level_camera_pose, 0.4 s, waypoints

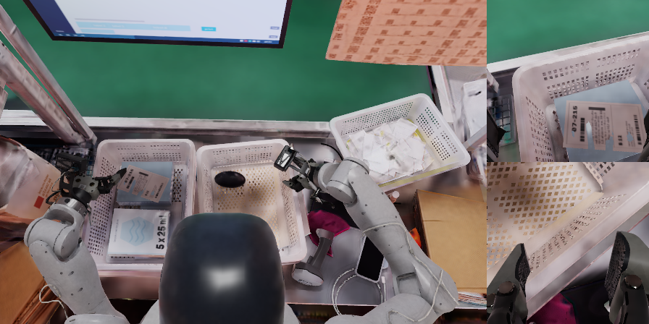R 158 1068 443, -48 78 39, 54 -9 84, 67. L -379 953 428, 26 26 93, 96 0 -27, 121. Camera 1259, 1 91 41, 100 -1 0
R539767361452578539554491584067 L405738357526526593596500473121

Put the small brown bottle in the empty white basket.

R581771352466577554582495557068
